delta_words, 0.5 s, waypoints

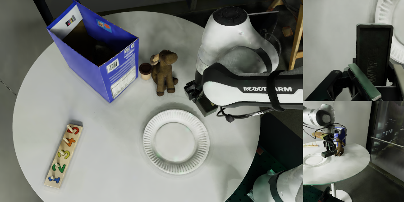R 169 704 374, 1 100 -3, -89 0 -46, 48. Camera 798, 1 89 45, 100 -1 0

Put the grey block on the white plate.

R left 71 down 28 near 117 tipaway 2 cw 2 tipleft 1 close 40
